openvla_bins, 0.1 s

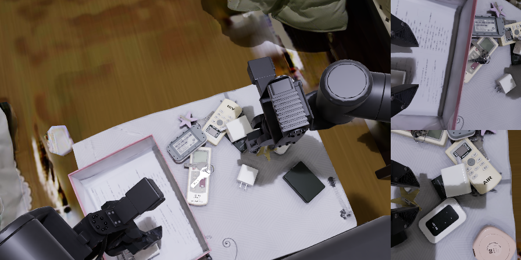R 159 33 852, 0 30 95, 97 -23 8, 32. L -100 185 785, 31 7 95, 61 75 -26, 60. Camera 905, 0 -30 -95

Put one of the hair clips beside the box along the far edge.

127 124 129 128 130 134 30 130 121 127 129 126 123 146
